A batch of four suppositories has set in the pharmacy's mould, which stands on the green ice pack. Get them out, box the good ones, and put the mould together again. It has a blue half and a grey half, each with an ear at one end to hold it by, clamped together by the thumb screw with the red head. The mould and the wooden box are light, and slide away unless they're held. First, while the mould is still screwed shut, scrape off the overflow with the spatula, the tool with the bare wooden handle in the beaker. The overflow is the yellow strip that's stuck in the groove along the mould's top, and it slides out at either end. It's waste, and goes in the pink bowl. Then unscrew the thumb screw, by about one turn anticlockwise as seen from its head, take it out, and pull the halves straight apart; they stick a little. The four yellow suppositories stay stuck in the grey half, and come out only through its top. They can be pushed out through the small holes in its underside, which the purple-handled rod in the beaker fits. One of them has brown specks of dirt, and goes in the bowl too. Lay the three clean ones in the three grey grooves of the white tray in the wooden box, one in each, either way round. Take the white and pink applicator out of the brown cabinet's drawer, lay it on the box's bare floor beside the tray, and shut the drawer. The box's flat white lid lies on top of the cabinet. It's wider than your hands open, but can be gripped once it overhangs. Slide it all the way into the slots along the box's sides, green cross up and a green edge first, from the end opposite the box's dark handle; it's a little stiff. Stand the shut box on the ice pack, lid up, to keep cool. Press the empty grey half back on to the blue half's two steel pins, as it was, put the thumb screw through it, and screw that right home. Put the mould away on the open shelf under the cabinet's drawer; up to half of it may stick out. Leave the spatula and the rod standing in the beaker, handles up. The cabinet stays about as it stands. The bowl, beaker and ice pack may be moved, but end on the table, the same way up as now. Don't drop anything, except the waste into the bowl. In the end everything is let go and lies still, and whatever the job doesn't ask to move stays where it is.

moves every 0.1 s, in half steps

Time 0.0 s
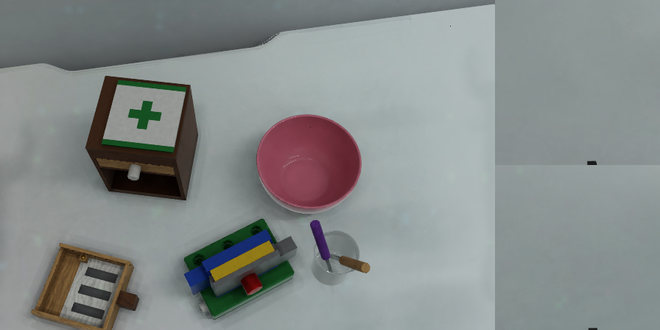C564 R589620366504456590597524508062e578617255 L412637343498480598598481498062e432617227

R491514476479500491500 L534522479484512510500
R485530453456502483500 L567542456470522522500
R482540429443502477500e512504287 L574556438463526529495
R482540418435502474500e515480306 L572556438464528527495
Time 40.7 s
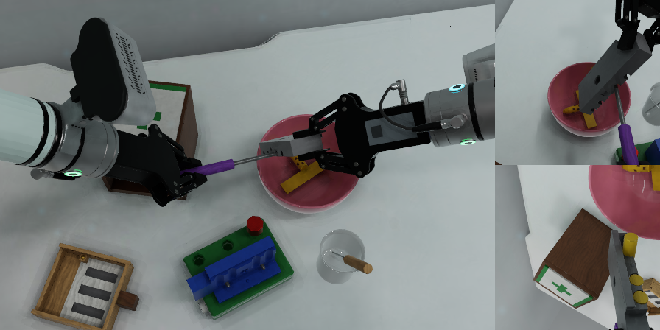C564 R519647329415551509521549416018e604595272 L491655324558579519531500405012e413578265

L508498501
L508496499
L508498499
L506502501
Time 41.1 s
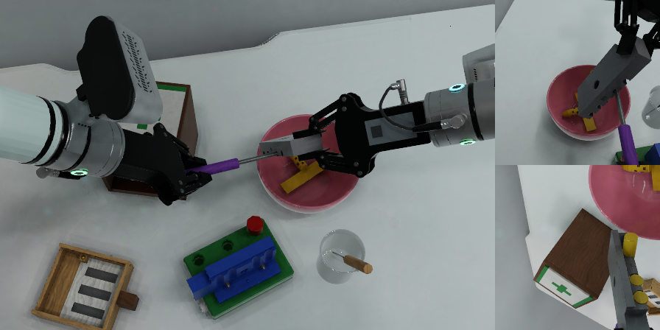C564 R519647329415551509521549416018e604595272 L492654324558579519531500405012e414578266

L504502503
hold
hold
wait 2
L510502503
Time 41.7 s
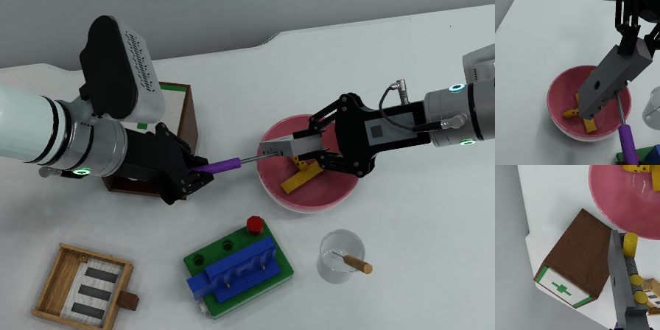C564 R519648329415551509521549416018e604595272 L493655325558580519531500405012e415578267

L521504507
L529504508
L531502509
L492496497
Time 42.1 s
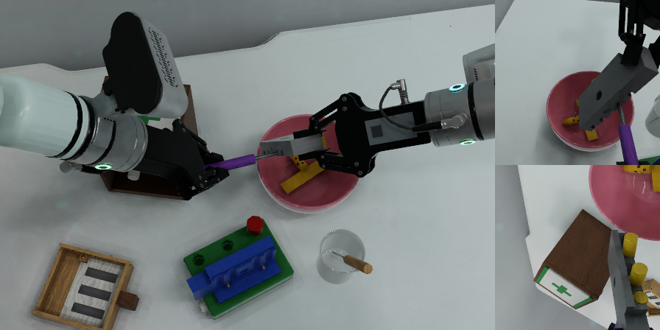C564 R519647329415551509521549416018e604595272 L497655326558580519531500405012e417578268

L462492486
L446494484
L465496491
L485484490
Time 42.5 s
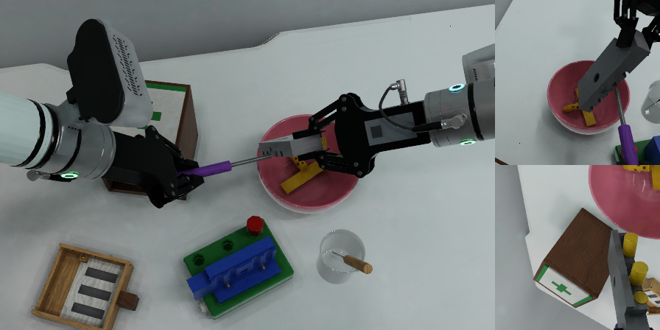C564 R519647329415551508521549416018e604595272 L490654323557580519531500405012e412578265

L500470484
L507478493
L508494503
L511500506
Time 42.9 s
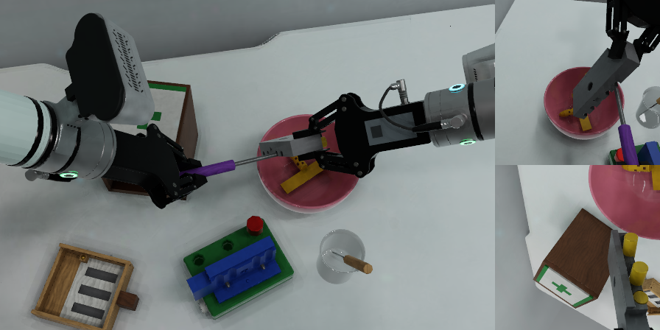C564 R519647329415551509521549416018e604595272 L491651322558580519531500405012e411576265

L510502503
L508498501
L510496500
L508498501
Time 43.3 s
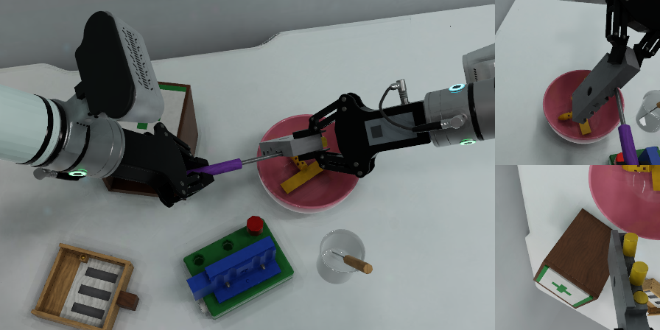C564 R519647329415551509521550416018e604595272 L493650322558580519531500405012e412576266

L506502503
hold
hold
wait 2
L510500503
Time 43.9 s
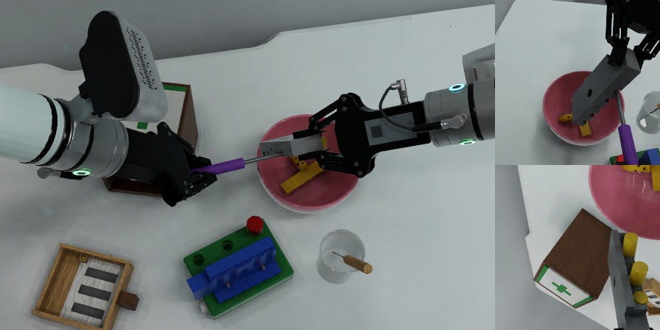C564 R519648329415551509521550416018e604595272 L494651323558580519531500405012e413576266

L521502507
L529504508
L531504509
L519500505
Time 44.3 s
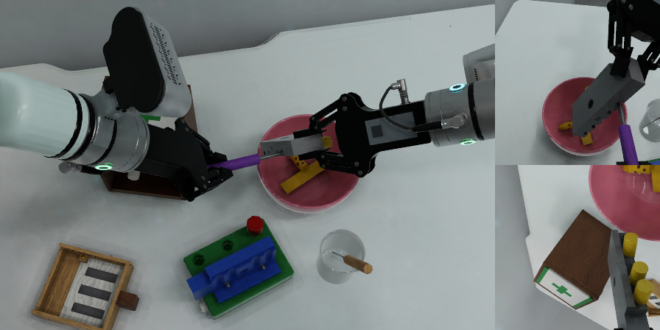C564 R519648329415551509521550416018e604595272 L498652324557580519531500405012e416576268

L508498501
L485498494
L466494487
L451494487
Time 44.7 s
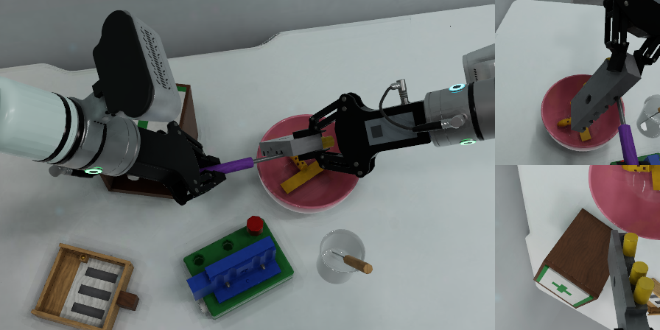C564 R519647329415551509521549416018e604595272 L495651323558580519531500405012e414576267

L451492487
L482498487518522503490
L513502492535548507490
R528474504 L540504492547564509490
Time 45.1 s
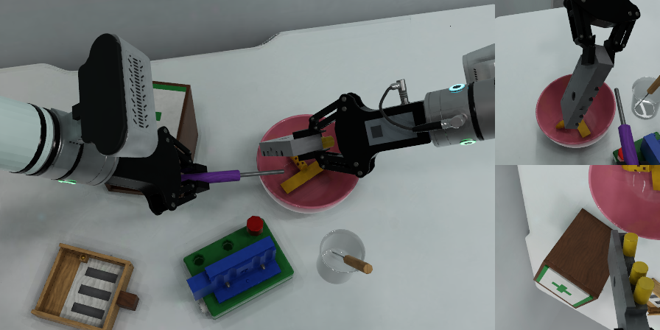C564 R519647329415551508522549416018e605594272 L493651321559579519506519402012e411577264

R553448508 L550504493555570510490
R568434516 L556504492557572511490
R569434514 L554506492557572511490
R571436515 L554508492559572511490
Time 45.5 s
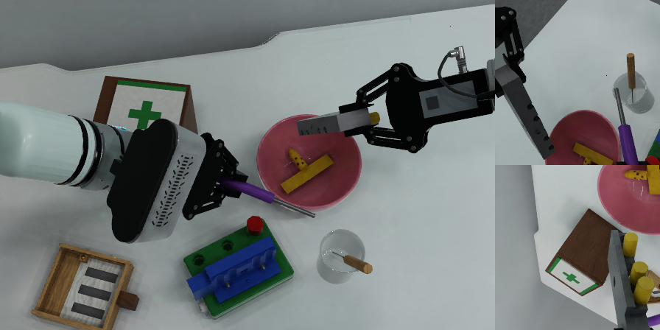C564 R532634330414551508522549416018e610587272 L503652319563576520454556431012e415581265

R569434514 L554508492559570511490
R541460510 L554508492559570513490
R513486508 L555506494561568513490
R500498500 L555506494563568512490
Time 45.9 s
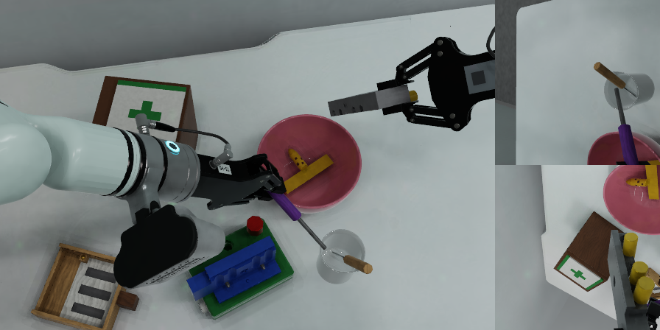C564 R539628332415551508521549416018e613582272 L514654318566573520427568494012e420585267

L554508492563568512490
L552508492563566514490
L554508492563566514490
L555506494565568512490
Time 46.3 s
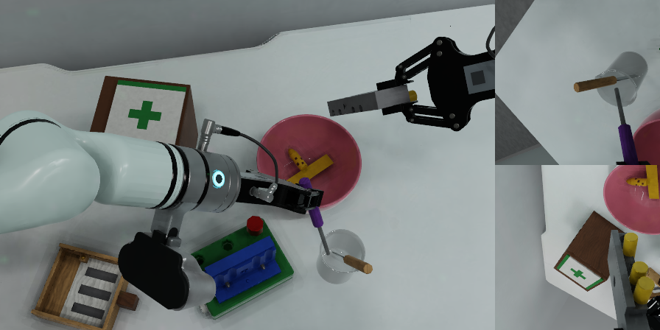C564 R539628332415551508522550416018e613582272 L525655317569570520435546561012e425587268

L554508494565566512490
L533504495536534505490
L513500496508508501490
hold
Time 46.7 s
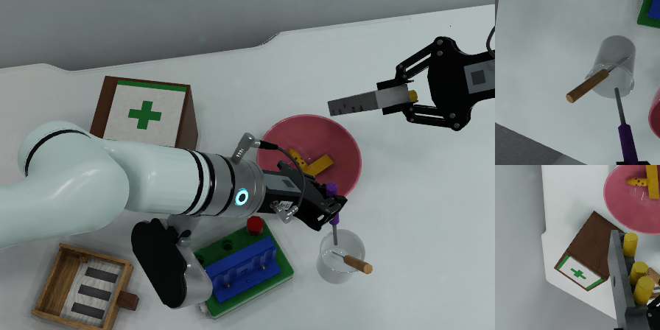C564 R539628332415551508521549416018e613582272 L530656317570568521449528582012e429589269

hold
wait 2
L501534494496498497490
L504568488494498497490
L507594481489496494490
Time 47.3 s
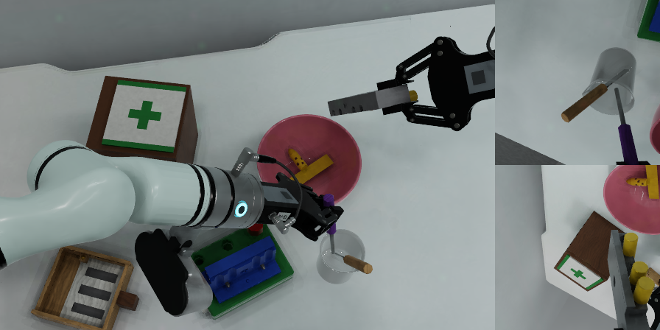C564 R539628332415551508521549416018e613582272 L530665315571568519450529582012e432594267

L513596482487498492490
L510562489487496492490
L509528491491496495490
L507512497
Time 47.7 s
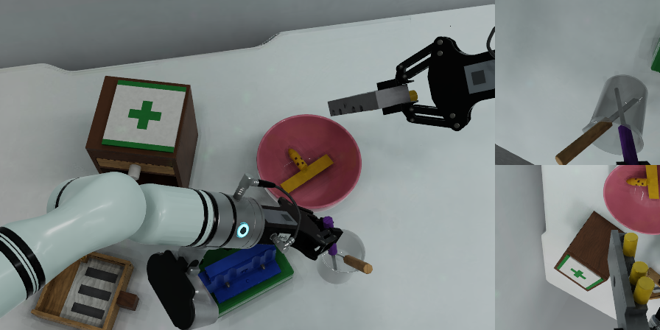C564 R539628332415551508521549416018e613582272 L532676314573566516451535580012e438601263

L503514496
L502508498496498497517
L502502498496498497517
L502498498498498500514e497494506
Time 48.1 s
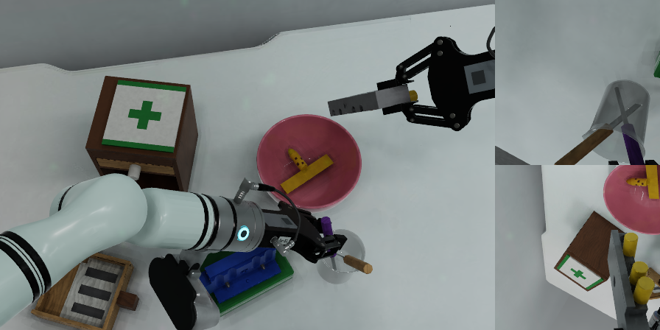C564 R539628332415551508521549416018e613582272 L532678313573566516450536579026e439602262

Le495494505
hold
hold
hold
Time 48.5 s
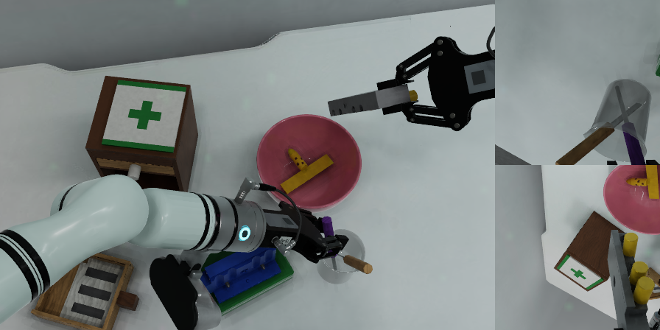C564 R539628332415551508521549416018e613583271 L532677313573566516450536579027e438601263

R486532472522490503490 L477482494
R472562441544482507490 L455462491
R466582420547482507490 L435456490502506502500
R465578424550484506490 L432456484503510505500
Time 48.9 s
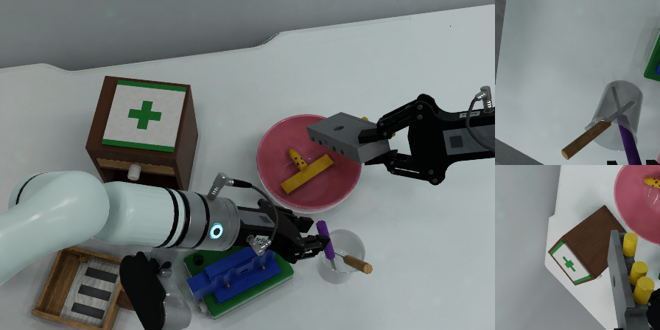C564 R534640321412546513529574439018e613593258 L524670311574566514452536580027e428597262

R463576426550486506490 L424452470517536509500
R461576425550486506490 L415454459531562511500
R461576423548488503490 L407452460531568509500
R461576423548488503490 L406448455529568506500
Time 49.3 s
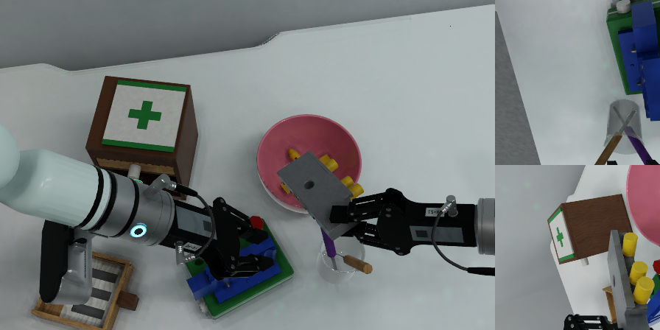C564 R527655307410538520533591476018e606606241 L507660302572570496491514599027e418590262

R461574423550488504490 L405446457528568502500
R461576423548490503490 L408448456527570498500
R460570429561486497490 L445468476514540498500
R459562437576482491490 L484488496502508500500
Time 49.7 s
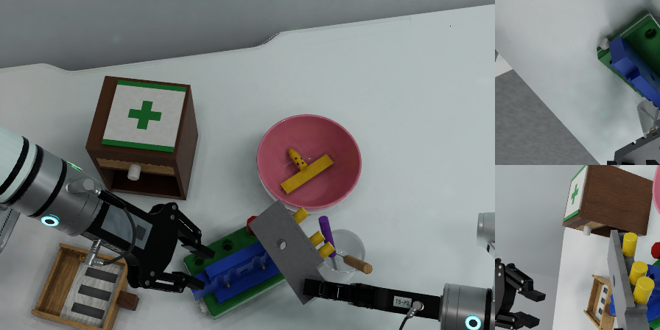C564 R520670293408530525536590525018e594614230 L492652295568571481528500596027e415583264

R458546457585480487490
R458536473588478481490
R459520492588476479490
R462510500586474477490
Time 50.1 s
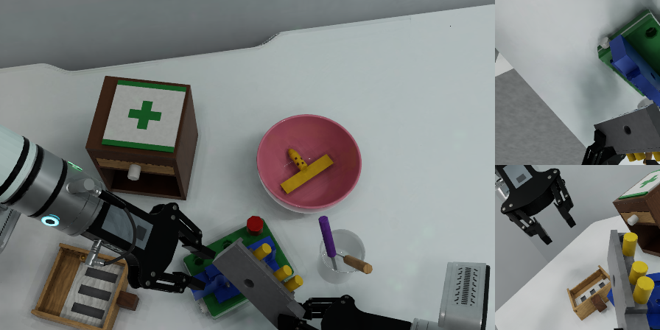C564 R513677288408527528537547580018e585618228 L493652295568571480528500596027e415583264

R463504506589474475490
R465504507591474475490
R477500505550484487490
R490500502510496498490e505500505
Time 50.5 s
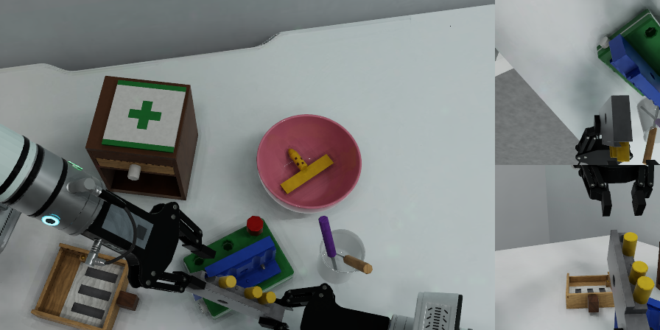C564 R509678290407526528529500596018e582619229 L493652295568571481528500596027e415583264

R496498501
R495500495
R495498495
R497498495
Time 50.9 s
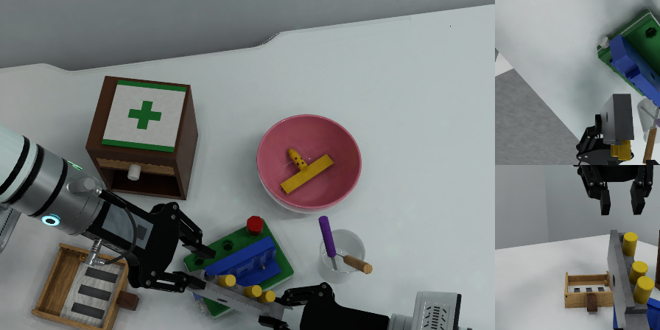C564 R508678290408526528529500596018e582619229 L493652295568571481528500596027e415583264

R496498497
R496498499
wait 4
L517518496
L533536493502500498500
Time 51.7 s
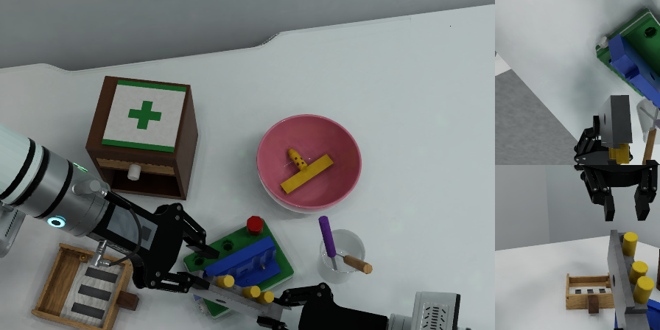C564 R508678289407526527528500596018e582619230 L495654295568571481528499596027e416584264

L538538488
L530532488
L515518494500500500481
L505508497500500500481
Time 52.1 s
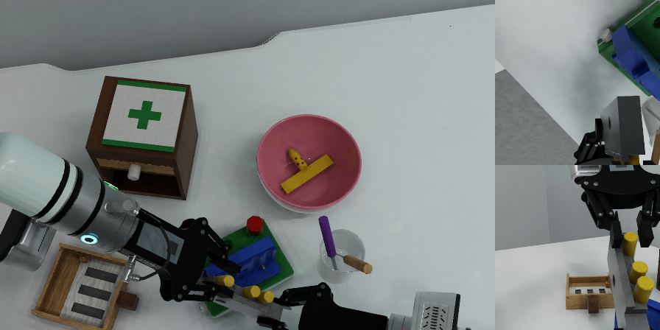C564 R508678289407526527528500596018e582619230 L500659294568571481528498596017e418588264

L500502498500500500488
L500502498
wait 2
L511482496498500500505
L521460493
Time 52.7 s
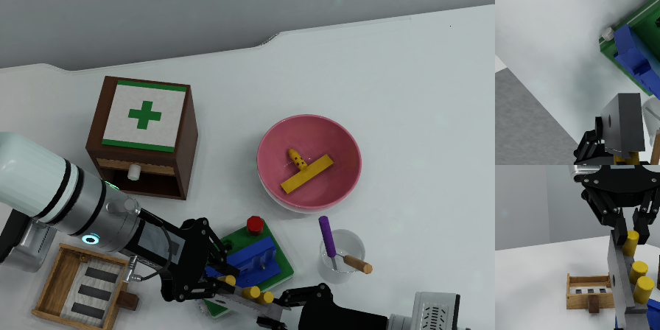C564 R508678289407526527528500596018e582619230 L501657293568571481527500596012e417586264

L497436493504502511500
L464426501509502522500
L428476509513502536500
L412524509514500543500
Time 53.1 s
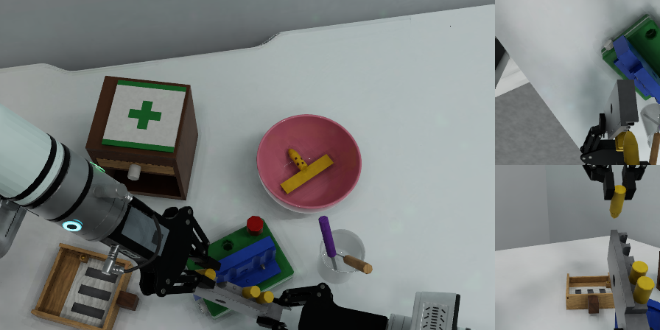C564 R508678289407526527528500596018e582619230 L492650292554583484527501596012e413576266

L412558505514500543500
L420568506512502538500
L426574505511502536500
L426574505513500536500
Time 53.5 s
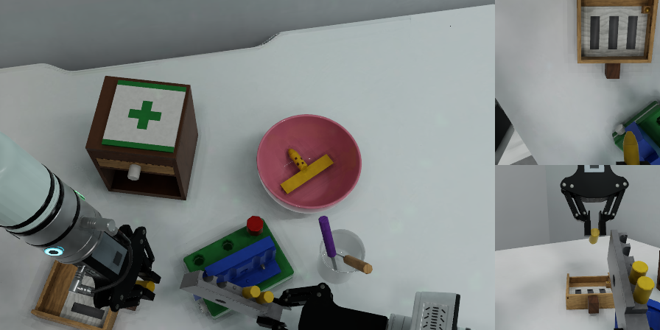C564 R508678289407526527528500596018e582619230 L475664293528596492526500597012e412573267

L429574503513502536500
L429574503511502536500
L431574504511502536500
L431574504511502536500
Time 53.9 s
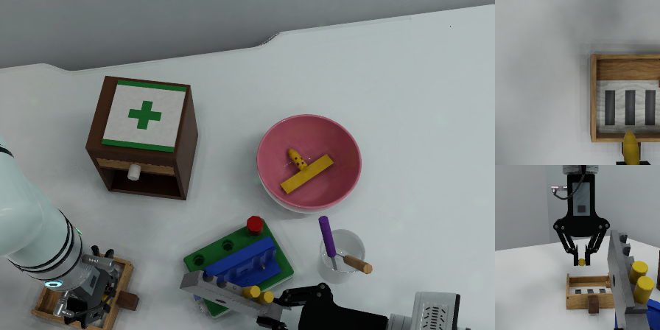C564 R508678289407526527528500596018e582619230 L460680293502600499526500597012e416576269

L451574503508502526500
L469574501504502517500
L488544498501500506500
L500514498e503518492
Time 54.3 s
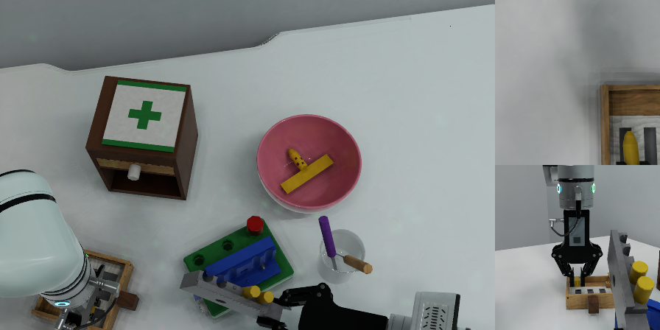C564 R508678289407526527528500596018e582619230 L454691293492600502526500596012e421582269

Le499510494
hold
hold
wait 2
L502516502503502505500
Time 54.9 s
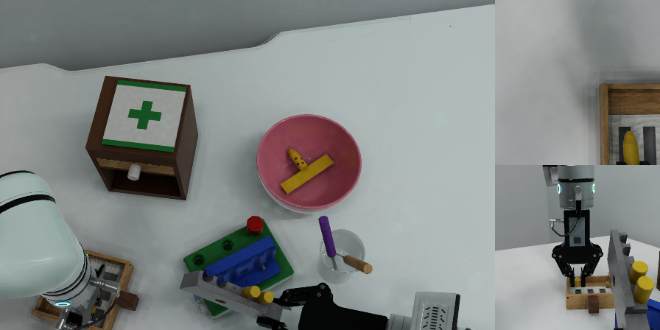C564 R508678289407526527528500596018e582619230 L454692294491600503526499596012e421583268

L502532502505502507500
L504530499
L502520498
L500510498500500500514
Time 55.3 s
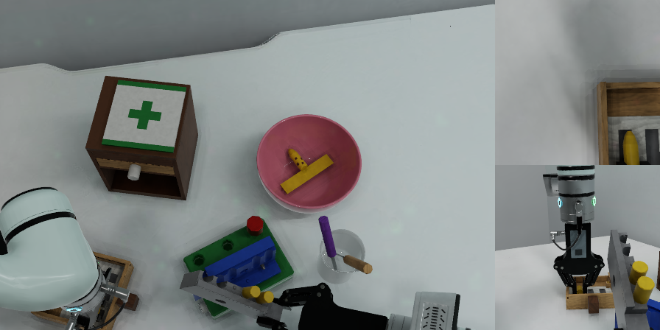C564 R508678289407526527528500596018e582619230 L454696294489599505527498596014e424586268

L501506496500500500507e501512492
Le499510494
hold
hold
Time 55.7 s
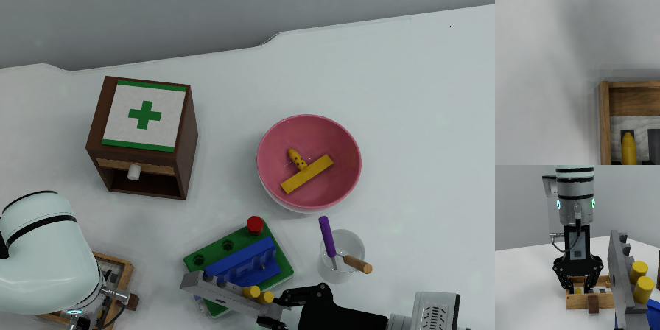C564 R508678289407526527528500596018e582619230 L454697294489599505527498596020e423587268

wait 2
L500478500
L500456500
L509424505499500494500
L522404503496500487500
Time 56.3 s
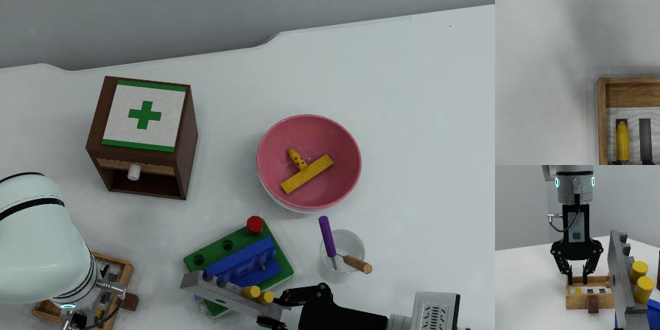C564 R508678289407526527528500596018e582619230 L457686293493600503527499596020e420582268

L535394507495500479500
L546394505494500473500
L562404505491500464504
L576414503486500457500
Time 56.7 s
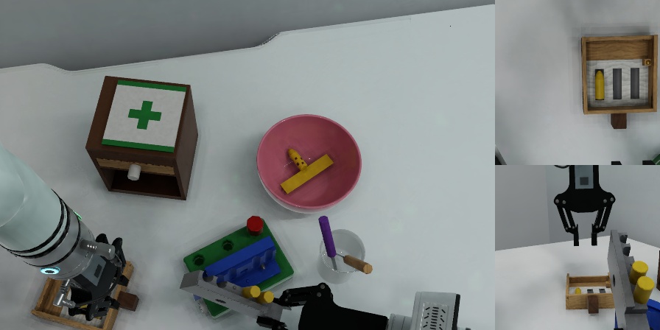C564 R508678289407526527528500596018e582619230 L469666293515599496529499596021e413573268

L587424503485496451506
L589430503483496449500
L589440501483496449500
L593448500483496449500
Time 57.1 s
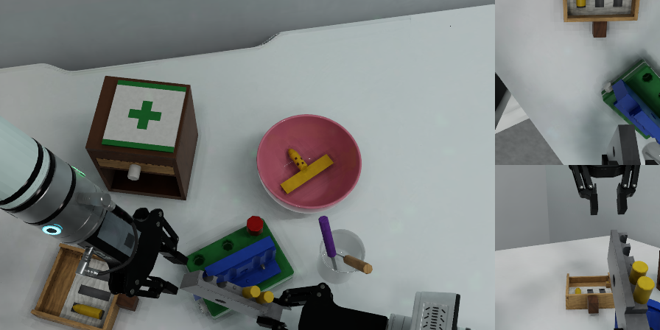C564 R508678289407526527528500596018e582619230 L485653294546588488528499596026e411574266

L588500495483498453500
L581548496483498455500
L548544493488498474500
L519514495493498493500
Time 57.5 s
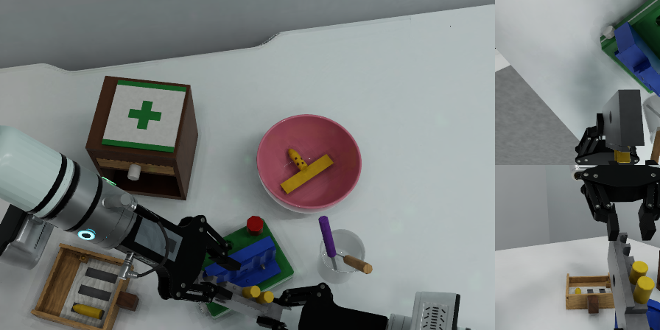C564 R508678289407526527528500596018e582619230 L500657293568570480528501596026e418587264

L504498501
hold
hold
hold
L519516497
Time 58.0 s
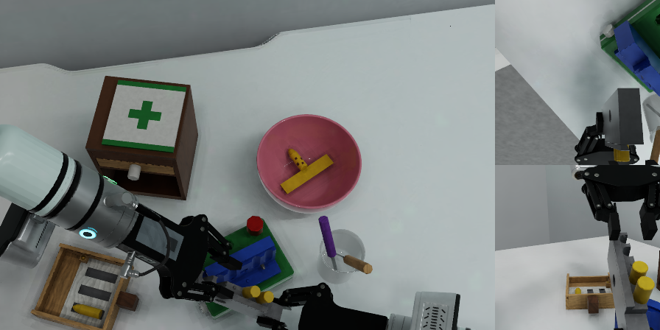C564 R508678289407526527528500596018e582619230 L500657293568570480528501596026e419588265

L536532491
L536536487
L528532490
L515520494500500500483
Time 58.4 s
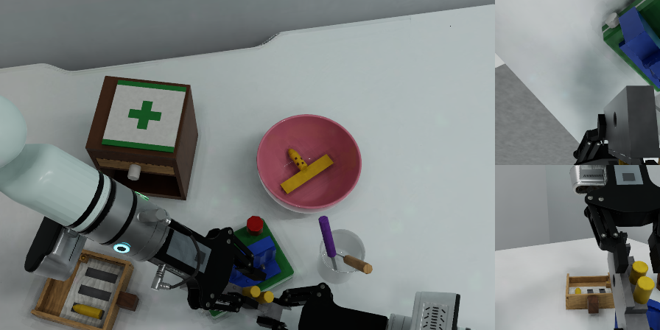C564 R508678289407526527528500596018e582619230 L507663292569570480528501596023e423591265

L505508497500500500483
L498502500500498500489
L496502499
L496502499
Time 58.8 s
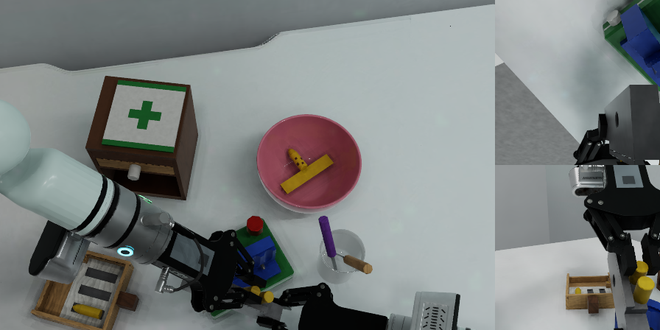C564 R508678289407526527528500596018e582619230 L507663291569570480527500596012e423592264

L498502500
L509482497
L521460493
L484456475507502517500
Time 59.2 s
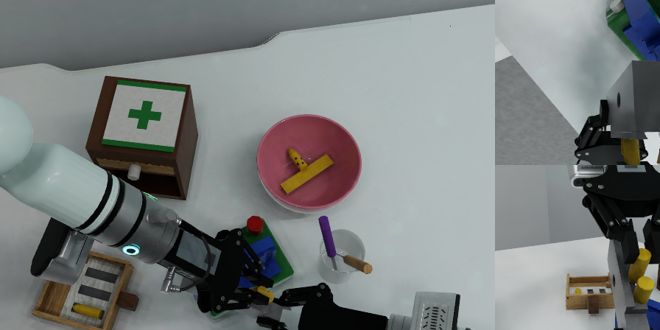C564 R508678289407526527528500596018e582619230 L509659290567571481526502597012e421589265

L439466462513502534500
L402480455517504547500
L395482458519504549500
L395506482517506547500
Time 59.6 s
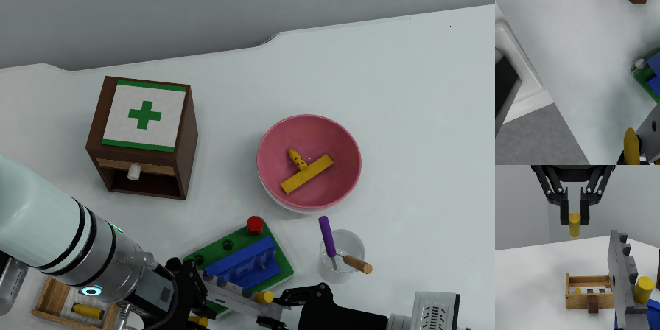C564 R508678289407526527528500596018e582619230 L494655281545588487525502597012e411576265

L396532505517504547500
L410556531514502539500
L427568544510504530500
L432578550508500528500
